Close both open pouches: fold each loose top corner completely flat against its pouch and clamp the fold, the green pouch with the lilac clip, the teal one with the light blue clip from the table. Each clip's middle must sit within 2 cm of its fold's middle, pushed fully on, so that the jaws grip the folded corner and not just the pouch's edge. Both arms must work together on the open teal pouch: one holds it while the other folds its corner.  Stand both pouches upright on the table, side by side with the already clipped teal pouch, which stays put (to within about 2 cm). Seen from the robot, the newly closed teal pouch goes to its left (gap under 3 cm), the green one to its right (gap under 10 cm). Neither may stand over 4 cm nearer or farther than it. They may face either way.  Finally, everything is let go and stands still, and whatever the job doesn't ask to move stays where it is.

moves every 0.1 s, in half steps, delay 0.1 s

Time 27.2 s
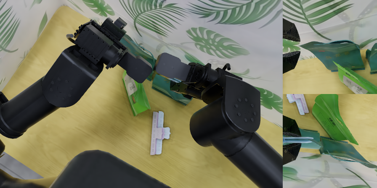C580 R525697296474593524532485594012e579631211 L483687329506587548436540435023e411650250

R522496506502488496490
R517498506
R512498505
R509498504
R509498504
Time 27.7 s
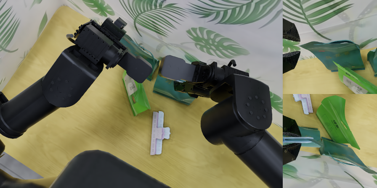C580 R527697296473593523526484595012e582629210 L483687329506587548436540435023e411650250

R509498504
R509498504
R506500503
R505500501
R503500501
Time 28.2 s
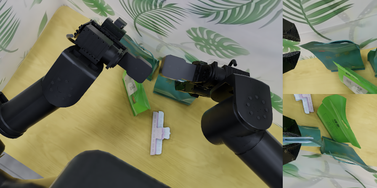C580 R527696297474593524526483595013e582629210 L483687330506587548436540435023e411650250

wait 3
R503500501504504500490
R503500501510506497490
R500504496511506496490
R496506493510506497490
R494506494
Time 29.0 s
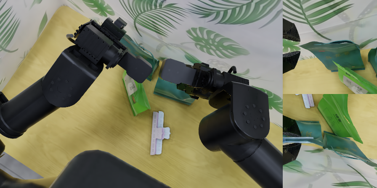C580 R529696298478592533531474592013e582630208 L483687330506587548436540435023e411650250

R494506494
R496506493
R496506493
R494506494
R494506494
R496506493
R494506494
R494500494
R496496493
R495490496
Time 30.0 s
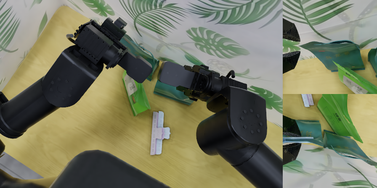C580 R529696297478592533531474591013e582631207 L483687330506587548436540435023e411650250

R495484499
R492486502
R488490503
R489494502
R489494502
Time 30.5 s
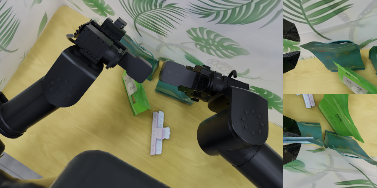C580 R530695297479592533532475591013e582630207 L483687330506587548436540435023e411650250

R488494500
R488494500
R489494502
R494496501
R496496500
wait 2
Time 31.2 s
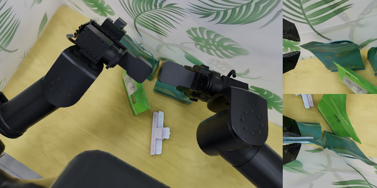C580 R528694297478592533531475592013e582630207 L483687330506587548436540435023e411650250

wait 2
R503502505500502500490
R505504509499504498490
R507504512499506498490
R506502515499506498490
R506504515499506498490
R506502515499506498490
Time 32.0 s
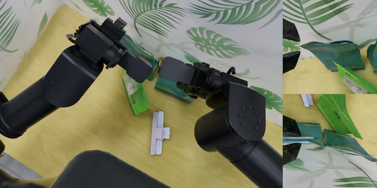C580 R529695299480592533534475591013e581630209 L483687330506587548436540435023e411650250

R505506509
R503508505
R504512502
R501514502
R498512492503502498490
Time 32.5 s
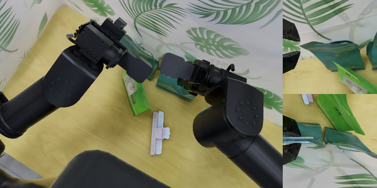C580 R530696301481593533536475590013e580631209 L483687330506587548436540435023e411650250

R495508487507500496490
R491510480505500497490
R492510482505500497490
R493508483507500496490
R492508482507500496490
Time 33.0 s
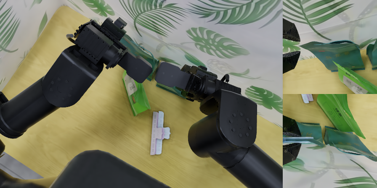C580 R529697298484591539535468588013e580633207 L483687330506587548436540435023e411650250

R494508485
R497506490
R499504494
R500504496
R500504496
